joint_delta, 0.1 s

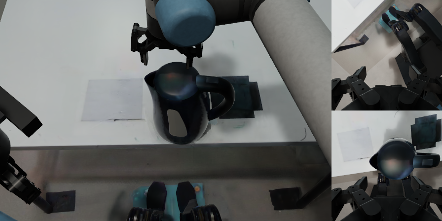R joints -170 -69 75 -95 -90 19, 605 -10 284, -1 0 -100, -15 -99 1, 85. L joints -204 -118 115 -90 -90 17, 334 251 326, 5 -2 -100, -65 -76 -1, 85. Camera 122 7 874, 52 -2 -85, -3 -100 0

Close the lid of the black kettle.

R500495500501500500501
